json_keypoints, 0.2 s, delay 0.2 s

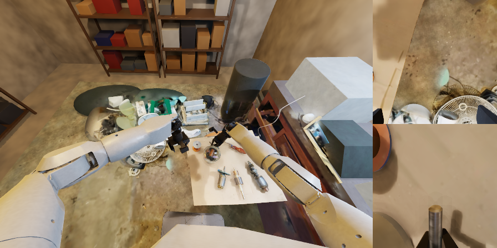R 595 -116 24, -18 49 -85, 69 -55 -46, 9. L 501 114 163, -21 -12 -97, -49 87 0, 74. Base. Camera 158 61 907, 57 2 -82, 4 -100 0
{"right": {"points": [616.5, -174.7, 126.3, 585.3, -107.6, 30.7, 605.4, -123.7, 17.3]}, "left": {"points": [526.6, 128.1, 279.8, 478.0, 155.3, 163.5, 523.6, 73.1, 163.3]}, "base": [0.0, 0.0, 0.000]}

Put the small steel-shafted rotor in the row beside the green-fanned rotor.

{"right": {"points": [611.5, -176.4, 132.3, 582.3, -113.5, 33.9, 596.1, -124.6, 24.7]}, "left": {"points": [526.7, 128.0, 279.8, 477.6, 156.1, 163.6, 524.2, 72.3, 163.2]}, "base": [0.0, 0.0, -0.001]}
